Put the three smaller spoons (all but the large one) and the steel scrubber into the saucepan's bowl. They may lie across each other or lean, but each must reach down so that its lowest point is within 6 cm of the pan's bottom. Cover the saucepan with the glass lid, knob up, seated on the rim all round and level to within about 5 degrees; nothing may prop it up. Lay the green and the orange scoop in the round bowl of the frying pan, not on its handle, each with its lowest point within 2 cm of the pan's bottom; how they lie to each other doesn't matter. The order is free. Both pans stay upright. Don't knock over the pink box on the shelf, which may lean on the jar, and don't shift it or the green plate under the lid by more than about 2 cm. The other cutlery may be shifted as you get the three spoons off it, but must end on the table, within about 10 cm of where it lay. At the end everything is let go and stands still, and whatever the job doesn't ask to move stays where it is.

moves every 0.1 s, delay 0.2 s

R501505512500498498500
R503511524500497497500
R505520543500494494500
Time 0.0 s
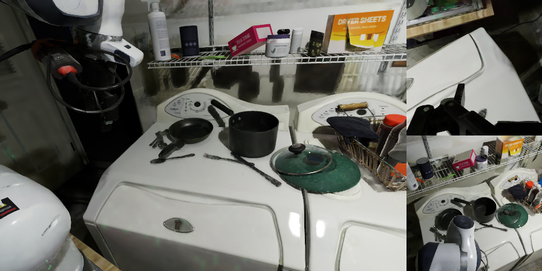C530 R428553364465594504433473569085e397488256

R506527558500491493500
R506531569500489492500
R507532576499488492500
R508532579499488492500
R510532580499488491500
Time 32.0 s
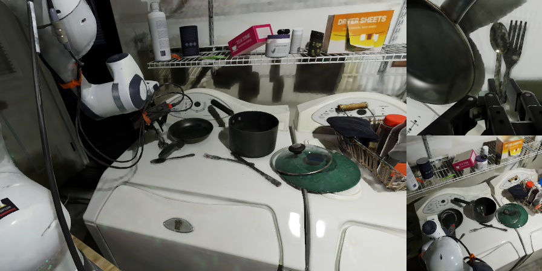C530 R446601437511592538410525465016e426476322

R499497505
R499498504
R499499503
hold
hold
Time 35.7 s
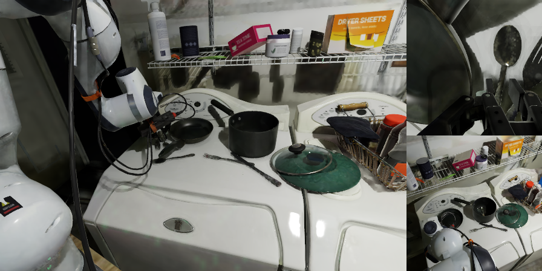C530 R447612441512593535412526461022e433481333

hold
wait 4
R500499498500501500479
R500499498500501500479
R498488497500500500482
R495478497500500500492
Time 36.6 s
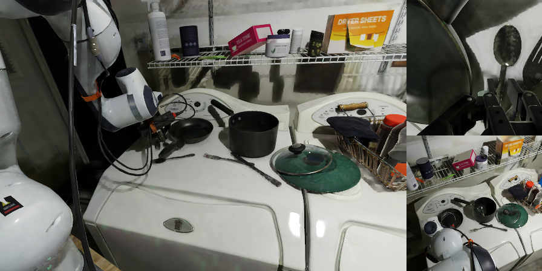C530 R447612441512593535412526461014e432480333

R495468496499501501494
R496461493497501501494
R504452490492502502494
R510446489489504503494
R517436490484507505494
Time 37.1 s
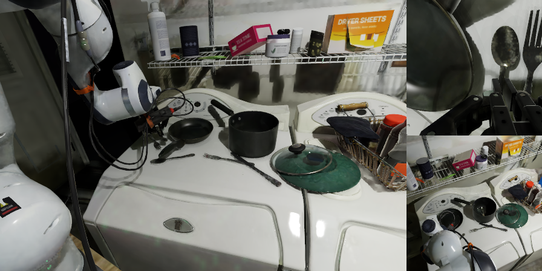C530 R446605442511593535410524464007e430478329

R520429493482509507494
R521427496481509510494
R520428499481509511494
R516439501483508511494
R512450503485506511494
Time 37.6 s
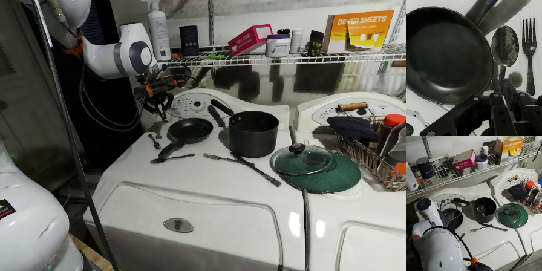C530 R454582438509598515404513474007e425475320

R505471505490503509494
R499488508494501508494
R495499508496500507494
R492502506497499506494
R492500505498499505494
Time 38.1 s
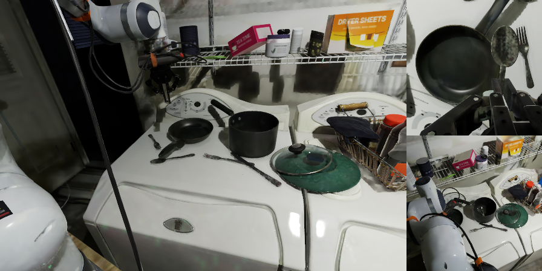C530 R460567437504600502402505481007e428476322

R492498504499499505494
R493497503499499504494
R495497502499498503494
R497499501
hold
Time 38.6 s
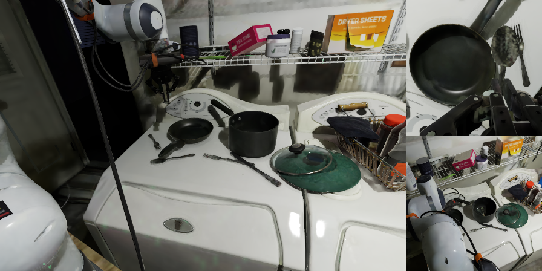C530 R459567438501600500402501481007e429476323

hold
hold
hold
hold
hold
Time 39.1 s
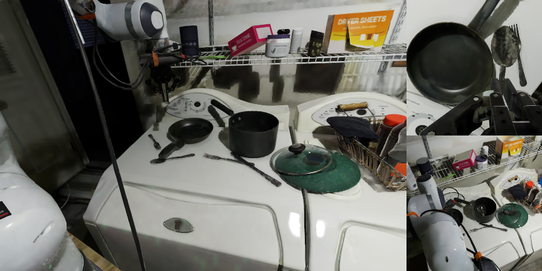C530 R459567438499600500402499479007e429477324

hold
R514499496499502499494
R527499493498504499494
R549498488496506499494
R566497485494508499494
R579498484493509499494
R584499485492509498494
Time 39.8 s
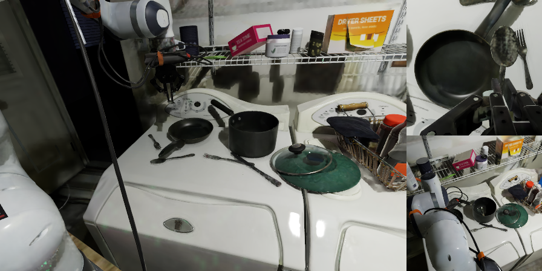C530 R466567435499600498401498484007e431477325

R584500486492509498494
R583500487491509498494
R583499488491509498494
R584499488491509498494
R585498488491509498494
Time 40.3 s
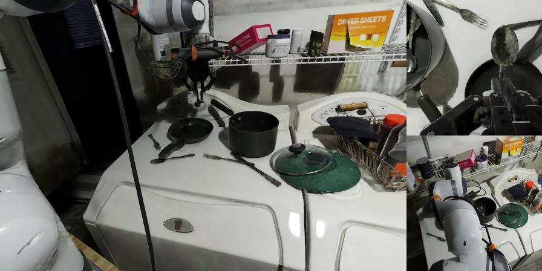C530 R495566427497599489400497496007e441481330

R585499488491509498494
R586502489491509498494
R586505490491509497494
R570525495492507497494
R553544499493505497494
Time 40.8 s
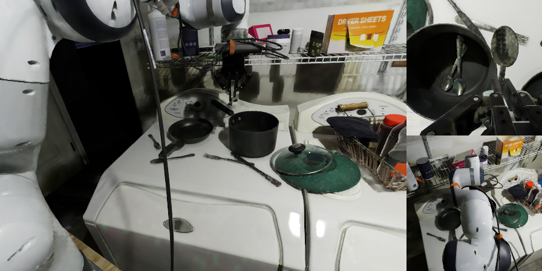C530 R525565420495598481400496509007e454491339

R532561503495503497494
R518568504496501496494
R512563505498500495494
R508557503498500495494
R506545500498501495494
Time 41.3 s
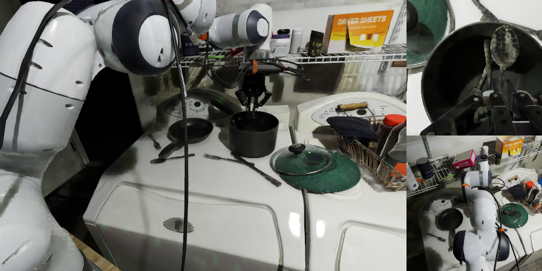C530 R539586419492597476401495514007e466505346

R506537498498501494494
R506523498498502494494
R506512498498502494494
R505504498498502494526
R505501498499502494526
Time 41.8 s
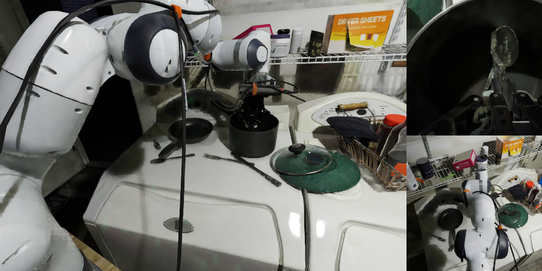C530 R539599419491597475401494513007e467508348

R505501498499502494524
R505501498498502494515
R503501497498502495506
R500499498499501496500
R499498499
